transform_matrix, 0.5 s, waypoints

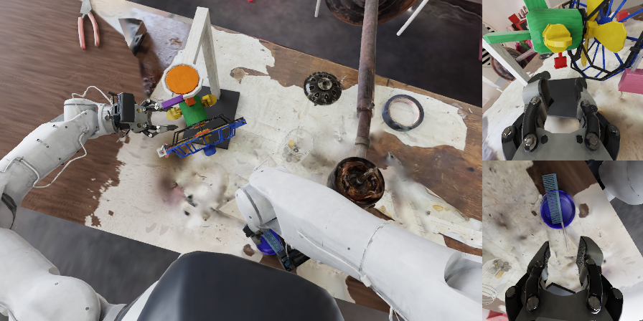R 239 -45 112, -20 -10 -98, -71 70 7, 44. L 460 263 150, 29 -96 -5, -91 -26 -31, 35. Camera 203 4 833, 27 7 -96, 26 -97 0
right matrix: -0.675 -0.712 -0.195 0.239 -0.708 0.699 -0.101 -0.045 0.209 0.070 -0.976 0.112; gripper: 0.044
left matrix: -0.286 -0.913 0.292 0.460 -0.134 -0.264 -0.955 0.263 0.949 -0.312 -0.046 0.150; gripper: 0.035

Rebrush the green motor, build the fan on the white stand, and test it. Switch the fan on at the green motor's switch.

right matrix: -0.583 -0.801 -0.140 0.229 -0.775 0.599 -0.202 -0.067 0.246 -0.009 -0.969 0.065
left matrix: -0.282 -0.914 0.293 0.460 -0.139 -0.263 -0.955 0.263 0.949 -0.310 -0.053 0.148; gripper: 0.034
